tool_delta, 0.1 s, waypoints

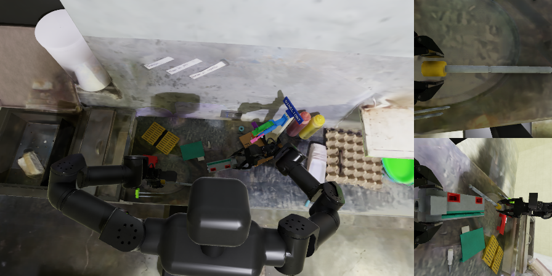R 152 1198 306, -84 50 -18, -21 0 98, 48. L -217 1266 222, 21 98 -3, -11 -1 -99, 36. Camera 1284, 1 94 34, 100 -1 0

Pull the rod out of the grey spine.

R500499500500500500455 L500499500501501500505
